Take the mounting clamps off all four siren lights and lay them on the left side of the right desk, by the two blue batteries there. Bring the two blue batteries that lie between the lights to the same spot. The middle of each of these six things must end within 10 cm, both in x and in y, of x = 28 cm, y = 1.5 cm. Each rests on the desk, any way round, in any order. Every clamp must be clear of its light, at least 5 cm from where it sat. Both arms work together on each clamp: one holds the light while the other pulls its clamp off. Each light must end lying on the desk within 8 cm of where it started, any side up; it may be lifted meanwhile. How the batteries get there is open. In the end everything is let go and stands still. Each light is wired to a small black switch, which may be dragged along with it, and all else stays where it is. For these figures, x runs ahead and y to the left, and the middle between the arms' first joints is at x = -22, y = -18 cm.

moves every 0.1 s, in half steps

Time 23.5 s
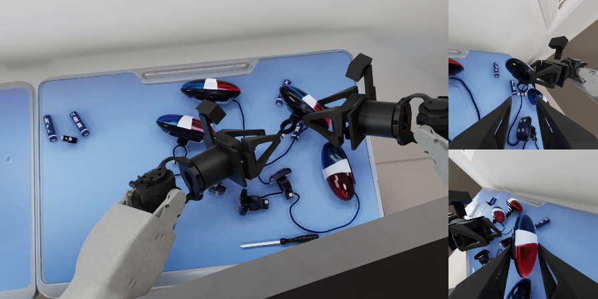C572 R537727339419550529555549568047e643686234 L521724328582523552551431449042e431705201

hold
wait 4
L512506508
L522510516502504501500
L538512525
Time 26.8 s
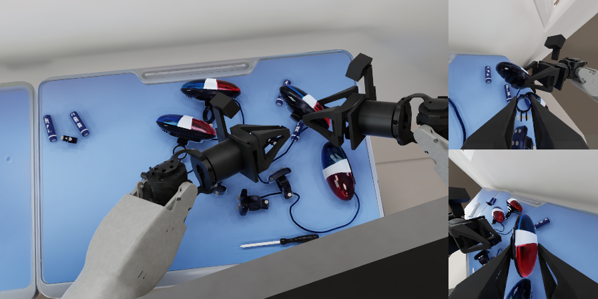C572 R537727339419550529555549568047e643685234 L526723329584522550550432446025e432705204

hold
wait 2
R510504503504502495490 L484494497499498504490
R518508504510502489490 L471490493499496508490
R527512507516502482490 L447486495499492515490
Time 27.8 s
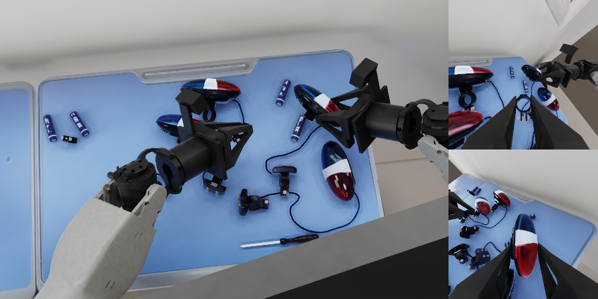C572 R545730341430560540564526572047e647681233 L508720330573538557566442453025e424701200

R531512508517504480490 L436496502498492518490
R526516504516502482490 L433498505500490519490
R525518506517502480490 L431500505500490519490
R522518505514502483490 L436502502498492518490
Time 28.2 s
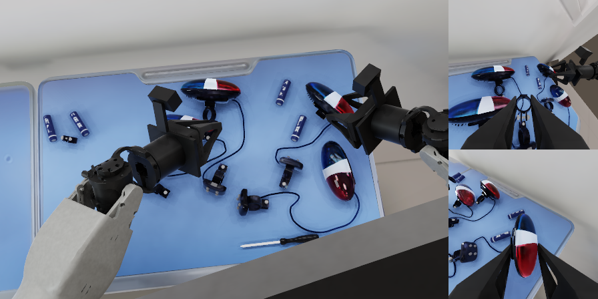C572 R550733343439563549567508573047e650679233 L495720331564547561576451459025e418698198

R513516500508502490490 L433506505498492520490
R506516500504502495490 L430508507499490521490
R504514501 L435506506500492519490
R502510501501502498514 L433510505500492519490e460474500
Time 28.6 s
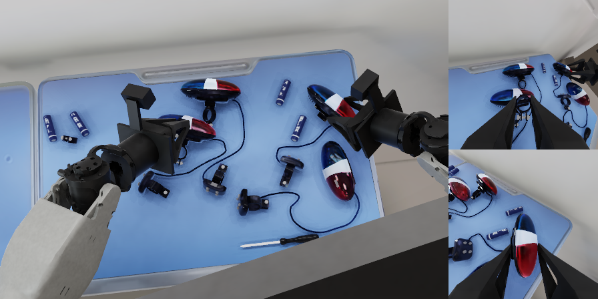C572 R551735343441563550568504573047e650679232 L481722332552556564585461465025e413695196

R504506501501502498513 L431516505498490520490e458472501
R504504501501500498512 L432514507499490521490
R505496497 L430510513501490521490
R508488496 L429516512499490521490
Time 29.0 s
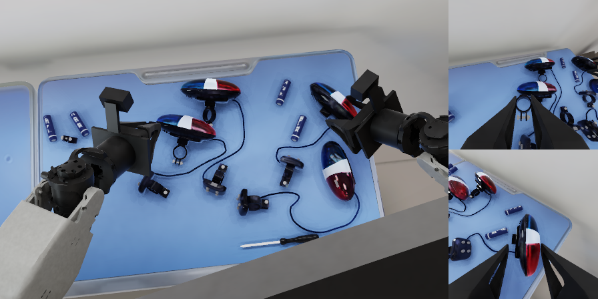C572 R551735343442563551568504573058e650678232 L469726333539563567592473471025e407691195

R508484494 L436518509498492518490
R508476490503496499500 L434522508500492519490e473480504
R507470485505492497500 L427524510499490523490e471478505
R505470485506490496500 L430522513499490521490
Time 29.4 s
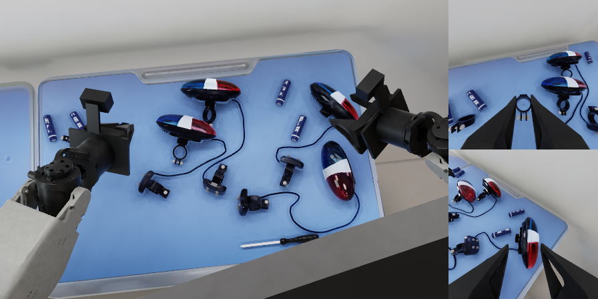C572 R552729341440562550565502576058e653675232 L455731334526569568596486478025e403688195

R475472486508488496500 L441526512500490519490
R446474484510486495500 L451536509500490519490
R447478487509488499500 L467532504499492515490
R446476493509488499500 L488524504499496508490e492494510
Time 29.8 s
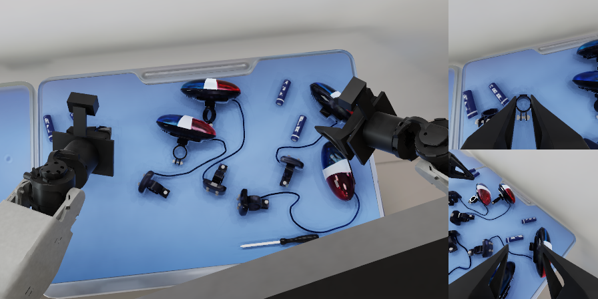C572 R543725337437561548558496581058e653675235 L446738334513572568599497484025e402688196

R442480496511488497500 L498518506e492494510
R438482490509488497500e476526522 L502512507
R437478492509488497500 L495500509504500501514
R433482493509486497500 L498498508502500501514
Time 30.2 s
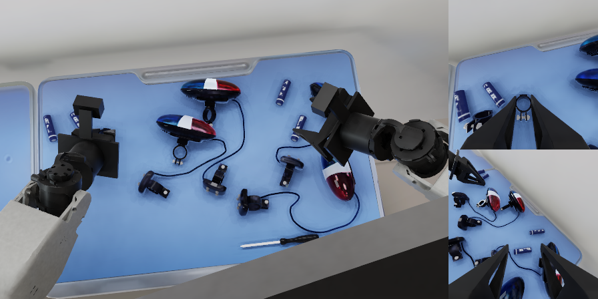C572 R532722335434560546550489586058e650678239 L447740335513572568599498484030e402687197

R435486491509488499500 L499498504502500501513
R437484494511488499500 L499490502
R431486492511488497500 L501484498e484486503
R435490491509488497500 L499484497e482484503
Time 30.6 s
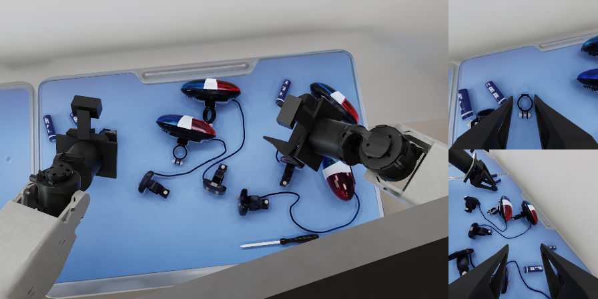C572 R519721332431558543542482589058e645683245 L447740334512572568599498484038e401686196

R435490493509488499500 L495470496
R432492495509486497500 L496460492
R437494494509488499500 L501458492
R444496498509490499500e462528519 L499474491
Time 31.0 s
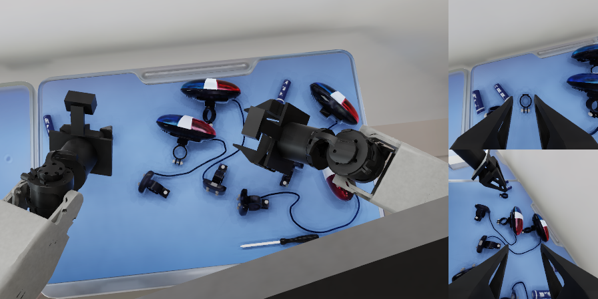C572 R506720329428556540533476592058e638688250 L446732334512571570599499484038e398683196

R452500499509492499500 L501488492
R457506496504494499500 L502494492e484486503
R465504497503494499500 L502494494e484484505
R474502502504496499500 L501492498
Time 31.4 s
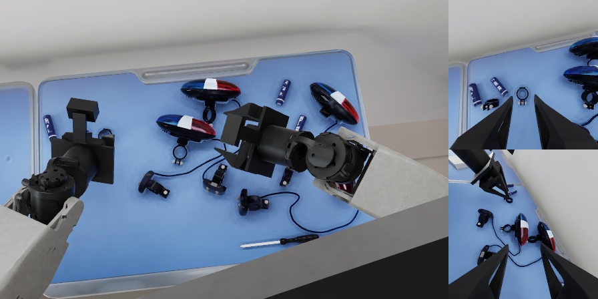C572 R499720328426555539528473592058e633691252 L447733330513573567599498484038e396682195

R482500503 L495484509
R487506502503498499500 L498486508
R487510502 L501492504
R488510504503498499500 L501494504e489488509
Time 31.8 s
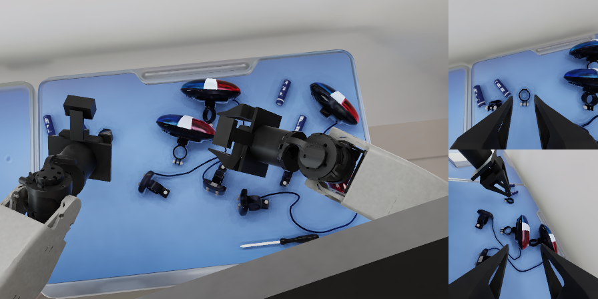C572 R496722328426555538526471592058e631692254 L446732331512572568599498484038e395681195

R486508504 L501496504e486488510
R485508501500498500500 L496492505
R491506503 L498494506
R494502504
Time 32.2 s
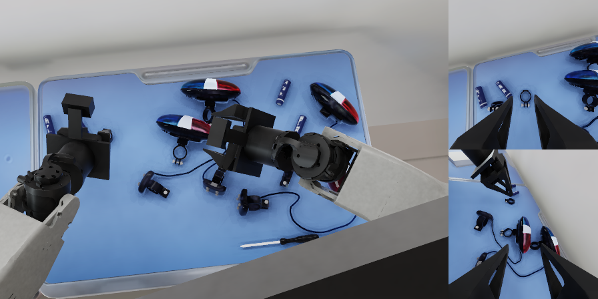C572 R494723328426555538525471592058e630693255 L445731332512572569599499484038e394680196

hold
hold
hold
hold
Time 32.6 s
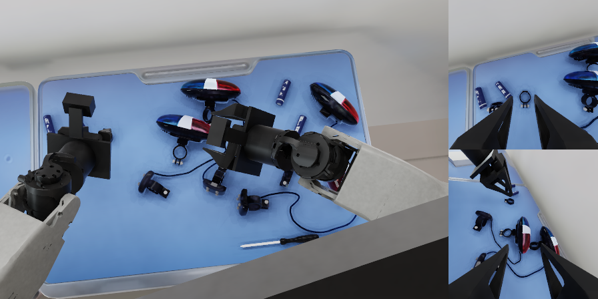C572 R494723329426555538525471592058e629693255 L446731332512571569599499484038e394680196

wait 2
R494516506502498501500
R486532510
R479554518502498501500
R473560525501498503500
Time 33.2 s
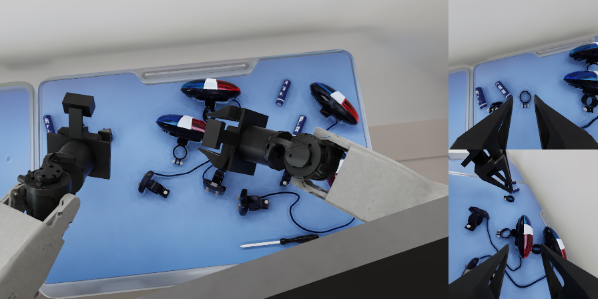C572 R491730331425554537524470592058e626695256 L446731332512571569599499484038e393679196

R475550524 L506488494507502498500
R483536520 L513478487513502498500
R491514510500500500460 L526464473523506495505
R496502505500500500460 L538460460530508493505e481474450
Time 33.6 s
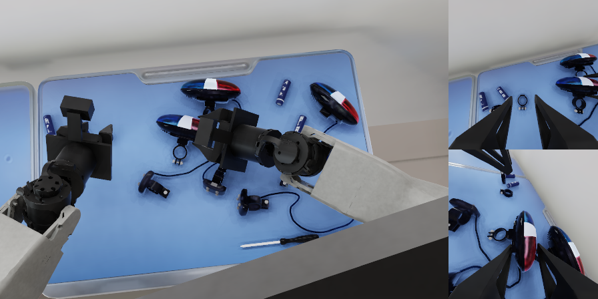C572 R488737334424554537524470592043e622697257 L448723331515561578598499482041e392677192

R499500502500500500460 L547464448532510492500
R502500501500500500460 L548470444532510494500
R500486500497500501460 L552486443532510494500
R497472501495500503460 L557500441532510492500
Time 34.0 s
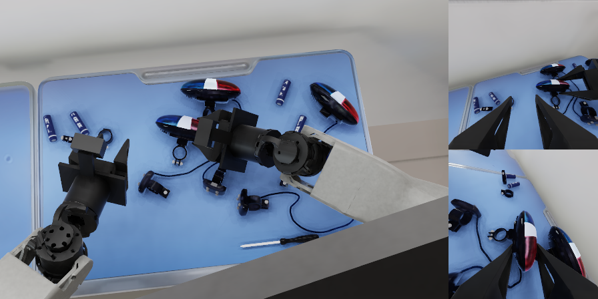C572 R488736333424554536524471593042e622697257 L457716322522538590597500476042e390673183

R497476501 L537510457518506495500
R485468506491502503490 L527518469512504496500
R476466503484502503490 L526518479514504496500
R468460500485500506490 L523514482516504497500
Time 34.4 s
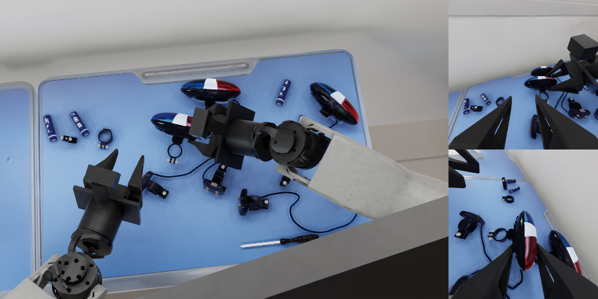C572 R485731333424556532524479595042e620698258 L463717317526526593596501473042e392674178

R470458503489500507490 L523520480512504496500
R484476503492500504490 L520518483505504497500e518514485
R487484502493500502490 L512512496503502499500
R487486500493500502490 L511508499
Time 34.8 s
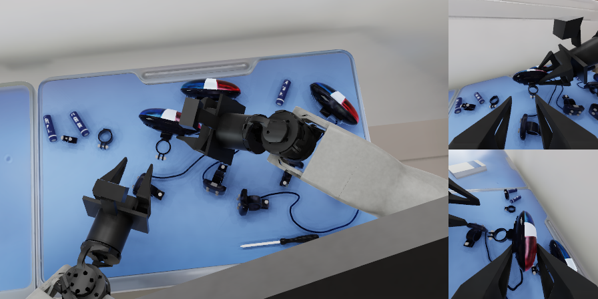C572 R482727333422556528524485596042e616699260 L466720314528522594596501471042e394676176

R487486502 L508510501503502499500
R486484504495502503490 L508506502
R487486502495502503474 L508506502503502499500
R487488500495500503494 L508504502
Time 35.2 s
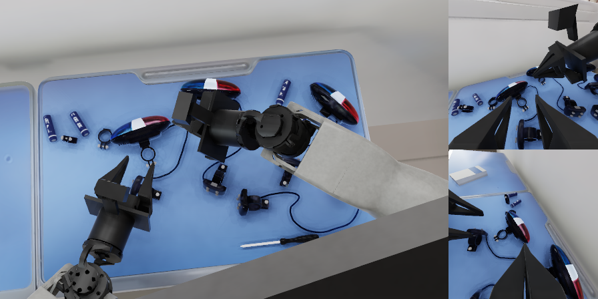C572 R479725333422556527525488596000e614700261 L466721315528520594596501471042e395677176

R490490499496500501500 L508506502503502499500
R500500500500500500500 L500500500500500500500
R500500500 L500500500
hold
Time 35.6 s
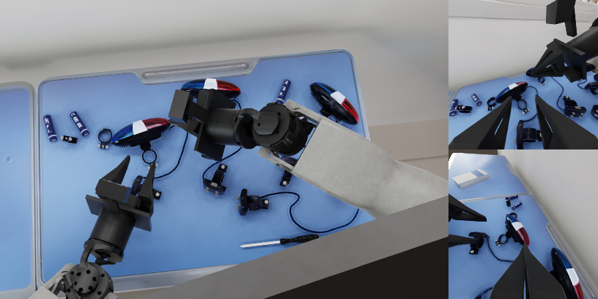C572 R478724333421555527525489596000e613700261 L467721315529519594596500471042e396678177

hold
hold
R500504500500494500540
R497506501503486499540
R491508503508474501540
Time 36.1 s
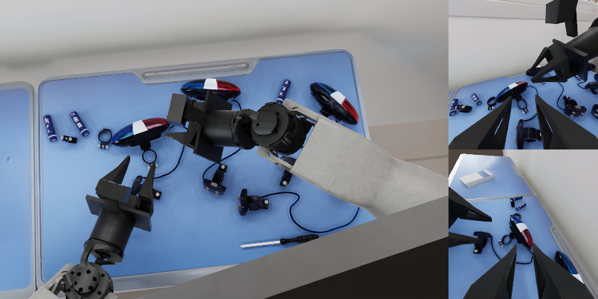C572 R476724331419555521517489598035e613699264 L467722315529519594596501471042e396678177

R493510515513470500530
R492512516513466498517
R491512516513466498508
R489508515515466501500
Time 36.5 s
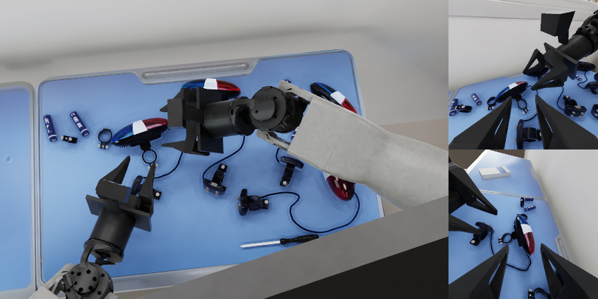C572 R474727332416553505494480598057e613695274 L467722315529520594596501471042e396678177

R489508515515466501500
R487516513513466500500
R485520514513466500500
R480528515509476499500
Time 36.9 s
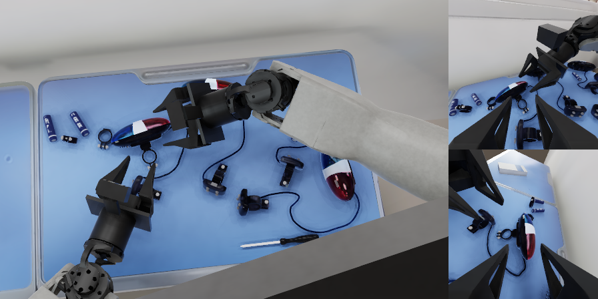C572 R472732333416554490471472592057e611692283 L467722315529520594596501471042e396678177

R475532513506488500500
R475524505
R482522496
R492512498498498499460 L496500499502494501500
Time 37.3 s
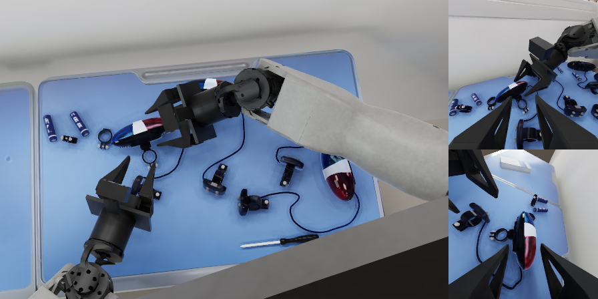C572 R468736334417554488467471590051e606693285 L466721315528519594596501471042e396678176

R497504501498500499460 L495498496502486501500
R499500502500500500460 L492496493502474501500
R499500502500500500460 L496496488503468499500
R497486501498502499460 L496498486504466499500
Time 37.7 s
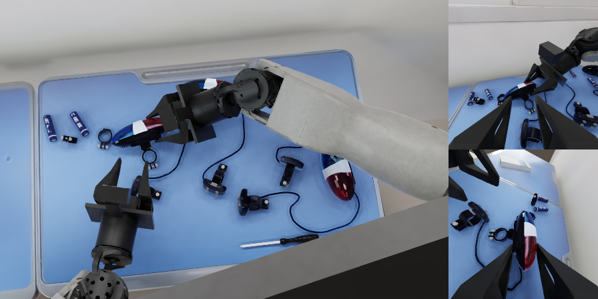C572 R468736334417554487467471590042e605693285 L463720315510517598599503490042e400681174

R497474501496502501460 L496500486503464499500
R489460503488506498490 L495500490502470501500
R479450506485510499490 L499498496503478499500
R476452509487510500490 L498498499503482499500e549530480
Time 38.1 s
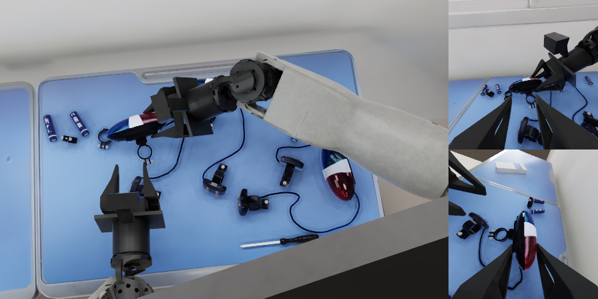C572 R467731335418555487472479594042e604693285 L462719313491515598600503509042e408687172

R474458502489506503490 L494500500500484500500e549528478
R484474499491504501490 L502506494499490497500
R487480500494502500490 L508510496499496497500
R489480503496502501490 L499504502
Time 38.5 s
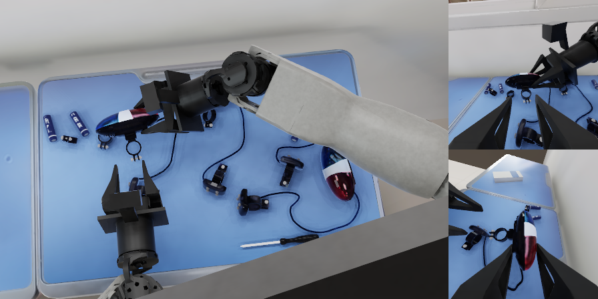C572 R464727335417554487474484595042e602694286 L462719313485515598599502515042e415691169

R488478504496504501490e484506497 L496502505500496500500e532514487
R486478504495504503490e485508495 L494502506e539518485
R485482499495502503490 L501508503500496500500
R489488494494502500490 L511512499498498499500
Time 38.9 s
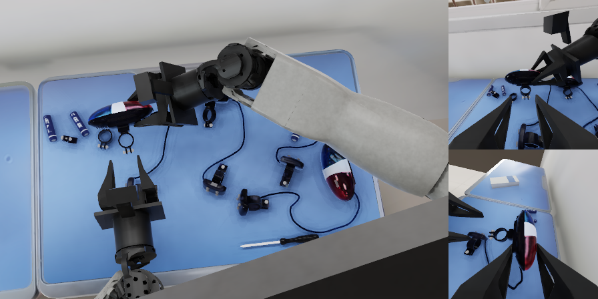C572 R462723336417554487477486596042e599694286 L461718315482514597598503517042e419693168

R490490497494502498490 L501508503
R494492498 Le519508494
R496494499 Le518506491
R498494499 L501504498
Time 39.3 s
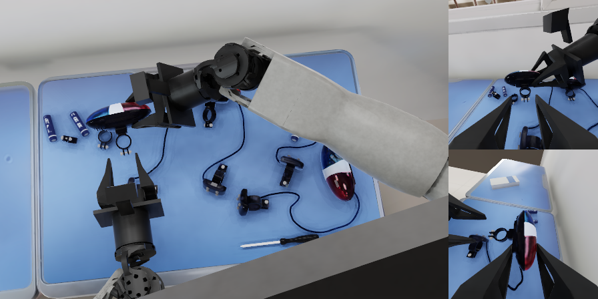C572 R461723336417554487477488597042e599695286 L459718316481513597598503519042e421694167

R499496497 L506506496
R498496499 L503506497
hold
hold
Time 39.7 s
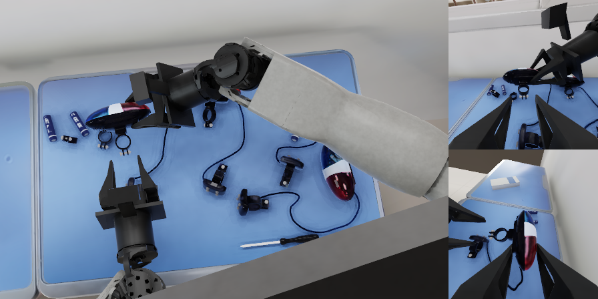C572 R461722336417554487477488597042e599695286 L460719315481514597598503519042e421694167

hold
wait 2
L498506512
L496514526
L490514543498500499500
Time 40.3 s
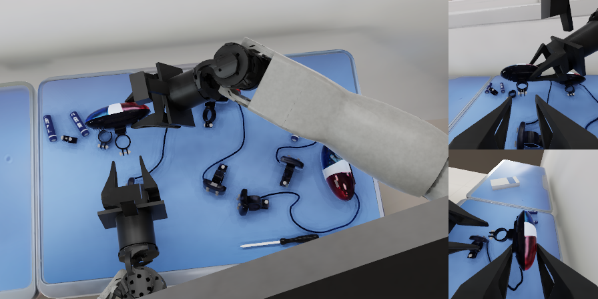C572 R461722336417554487477489597042e599695286 L460723317482516597598503518042e423695168

L488508555
L490498549e520520530
L492498537e520516521
L496498520501500498460
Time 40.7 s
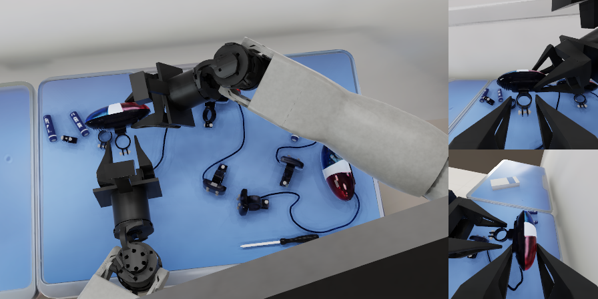C572 R461722336417554487477489597042e599695286 L458723325481515597598503518035e425698173

L502502507500502500460
L499498502500500500472
L502498501500500500476
L502498501500500500476
L499498502500500500476
L501500496
L503500490
L505502485
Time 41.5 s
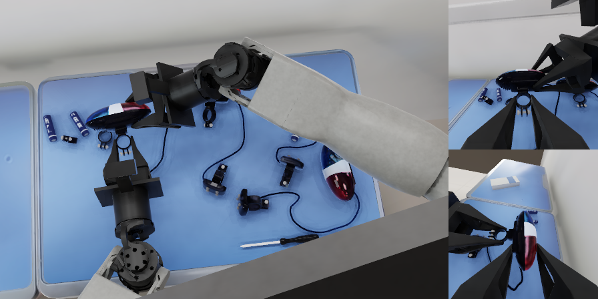C572 R461722335417554486477489597042e599695286 L458723325482516597598503518025e426699173

L504504480
L506502475
L509502473
R501500509 L509502480
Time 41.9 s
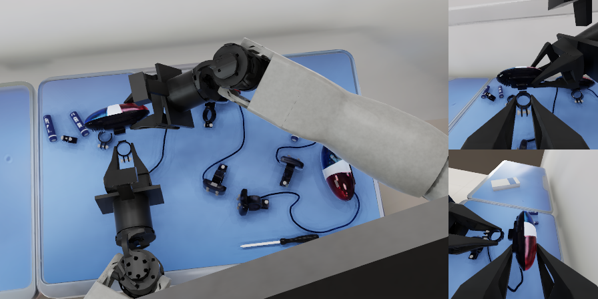C572 R460722335417554487477489597042e598695286 L459723322481516597598503518025e425698171

L506488483
R501504496 L501470485
R501504496 L499476489
R501502496 L496492494e506500489
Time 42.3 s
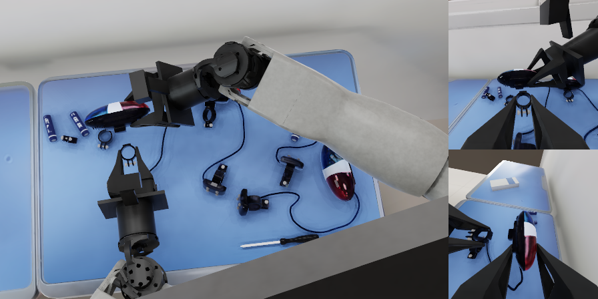C572 R460722336417554487477489597042e598695286 L461719319483515597598502517025e424696169

L497500497e509502492
L497502497
hold
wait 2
R518512497508502502490 L496500494496500499490
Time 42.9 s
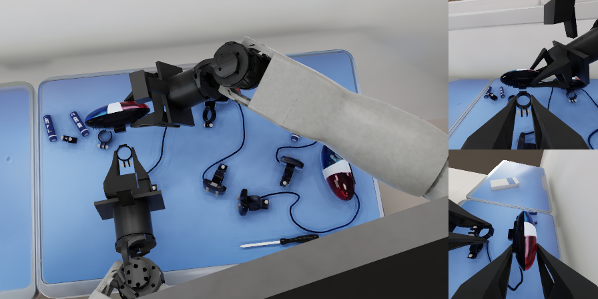C572 R460721336416553487477488597042e600694286 L460720319482516597598503518025e424696168

R537522497514502502490 L489500490492502498490
R559536492520502502490 L466514493486504498490
R573548495523504501490 L444518505484504499490
R571548496520506502490 L436520510482502498490
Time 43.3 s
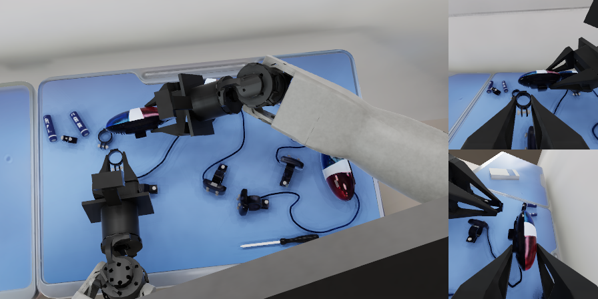C572 R470727335415553496479473594042e609694281 L454723318485527595599501515025e420694167

R563542493520504502490 L436524510482502498490
R556540495522504503490 L432524516482504498490
R548534495520504502490 L434524516482504498490
R530528493510502501490 L429522517482502498490e474488515
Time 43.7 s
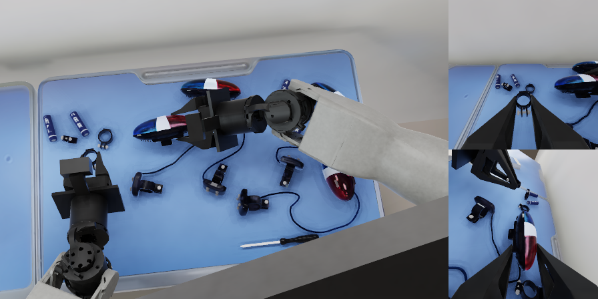C572 R480734334414551506482460590042e618693275 L442729320488540591599501512025e414690169

R514522496504500501490 L431524517482504498490e478490516
R504514499 L436524515482502496490
R499504502504502501514 L440532516482502496490
R498502499502502501513 L440538516480504498490
